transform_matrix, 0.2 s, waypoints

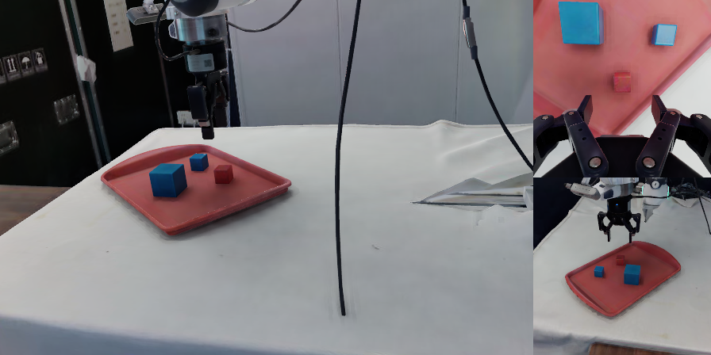R 615 -101 109, 0 0 -100, 1 -100 0, 72. Camera 245 758 382, 29 -88 -38, -96 -27 -10
matrix: 1.000 0.012 0.003 0.615 0.012 -1.000 0.002 -0.101 0.003 -0.002 -1.000 0.109; gripper: 0.072

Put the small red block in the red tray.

matrix: 1.000 0.008 0.001 0.614 0.008 -1.000 0.003 -0.101 0.001 -0.003 -1.000 0.125; gripper: 0.080
